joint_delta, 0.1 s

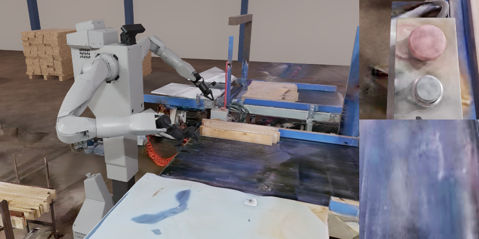R joints -16 -63 32 114 -111 -24 -33, 586 -251 191, 67 37 -65, 0 -86 -50, 89. L joints 44 105 -78 -106 93 14 -1, 459 621 186, 67 -2 -74, -2 -100 0, 0. Torso joints -117. Head -10 44. Camera 1027 -1669 877, -32 88 -34, 94 34 0

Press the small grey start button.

R500500500500500500500501 L501487502506498503496500 E500500
